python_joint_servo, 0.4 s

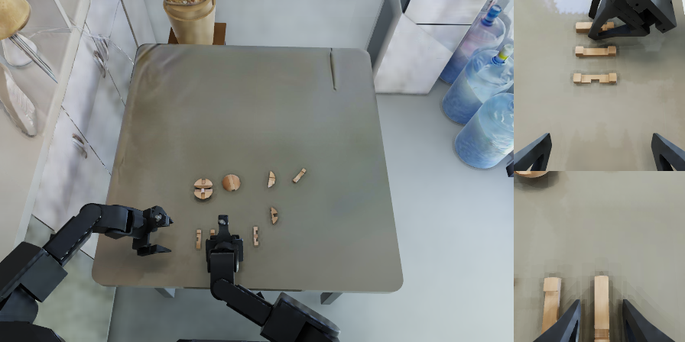R joints -24 0 61 -85 -10 -58 63, 432 41 15, 64 3 -76, 6 -100 0, 34. L joints 50 -49 -66 78 45 -59 -25, 417 201 68, 3 -64 -77, -100 -5 0, 81. Camera 78 -49 1154, 45 0 -89, 3 -100 1
right.servo_j([-0.412, -0.007, 1.072, -1.481, -0.168, -1.015, 1.093])
right.gripper.move(0.034)
left.servo_j([0.865, -0.848, -1.149, 1.360, 0.779, -1.022, -0.440])
left.gripper.move(0.081)

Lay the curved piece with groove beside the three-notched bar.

right.servo_j([-0.452, -0.001, 1.084, -1.516, -0.111, -1.050, 1.204])
right.gripper.move(0.035)
left.gripper.move(0.082)
